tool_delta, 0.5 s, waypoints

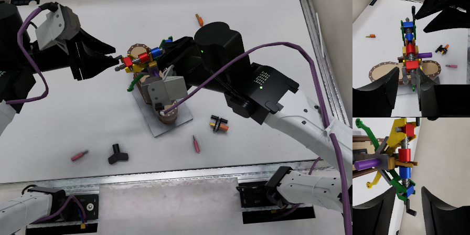R -27 518 333, -77 45 45, -22 -85 47, 41. L -150 505 328, 92 19 35, 35 0 -94, 29. Camera 804, -1 94 33, 100 1 0

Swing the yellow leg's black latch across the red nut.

R500500500500500500501 L493496500503500498499
